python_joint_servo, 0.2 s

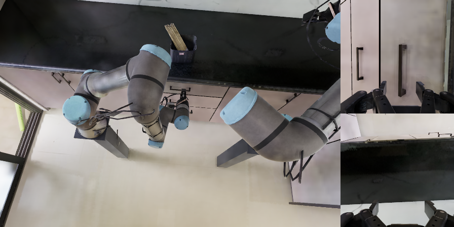R joints 47 -125 110 -96 -71 -36, 382 -507 421, 46 1 -89, 4 100 3, 87. L joints -8 -41 126 -164 -36 -13, 283 -23 -108, 82 -1 -57, 57 -1 82, 60. Camera -304 28 1054, 36 1 -93, 9 -100 2
right.servo_j([0.823, -2.180, 1.925, -1.678, -1.248, -0.634])
right.gripper.move(0.087)
left.servo_j([-0.146, -0.714, 2.193, -2.860, -0.625, -0.231])
left.gripper.move(0.060)

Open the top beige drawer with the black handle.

right.servo_j([0.904, -2.143, 1.917, -1.684, -1.286, -0.509])
left.servo_j([-0.106, -0.653, 2.172, -2.957, -0.619, -0.162])
left.gripper.move(0.026)
